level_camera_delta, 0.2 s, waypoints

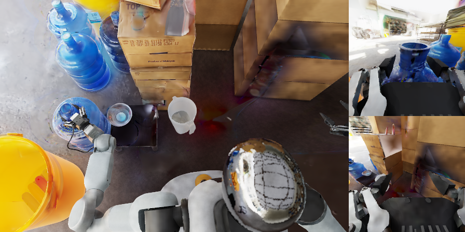R 581 778 329, -47 27 84, 87 -3 49, 92. L -563 1085 447, -78 4 63, 63 1 78, 76. Camera 1514, 0 94 35, 100 0 0

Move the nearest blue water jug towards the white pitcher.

L501502501499500499501
